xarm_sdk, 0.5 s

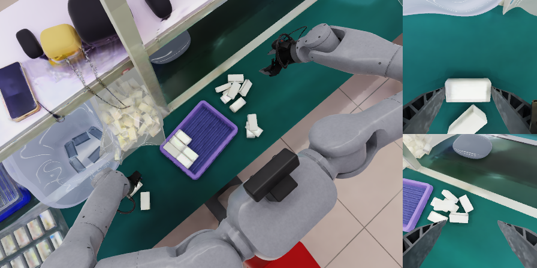R 347 -393 191, 49 22 -84, 39 -92 -1, 82. L 319 318 21, 0 0 -100, 14 -99 0, 68. Camera 120 124 1089, 18 -15 -97, -64 -77 0
right.set_servo_cartesian([346.6, -392.6, 190.9, -179.1, -32.6, 22.6])
right.set_gripper_position(845)
left.set_servo_cartesian([319.4, 317.9, 21.2, -179.8, 0.2, 8.1])
left.set_gripper_position(700)

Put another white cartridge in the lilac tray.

left.set_servo_cartesian([320.6, 297.5, 80.1, -179.9, 0.2, 8.1])
left.set_gripper_position(593)
